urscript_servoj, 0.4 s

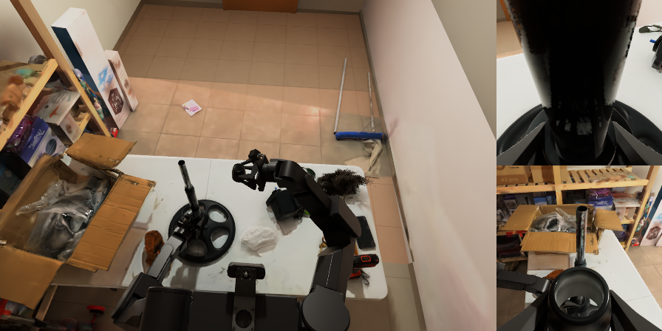R joints -67 19 38 -104 -81 7 68, 423 46 650, 20 91 -35, 98 -21 1, 46. L joints 4 -32 -22 80 29 -9 -3, 466 251 163, 87 -36 -33, -39 -92 -2, 52. Camera -103 -7 1474, 56 2 -83, 6 -100 1
servoj([-1.1777, 0.3271, 0.6616, -1.8234, -1.4055, 0.1179, 1.1796]) # right
rq_move(137) # right
servoj([0.0773, -0.5524, -0.3864, 1.3952, 0.4974, -0.1570, -0.0491]) # left
rq_move(122) # left

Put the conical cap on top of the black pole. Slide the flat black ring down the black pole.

rq_move(255) # right
servoj([0.0899, -0.4887, -0.4080, 1.2526, 0.4643, -0.1476, 0.0236]) # left
rq_move(226) # left
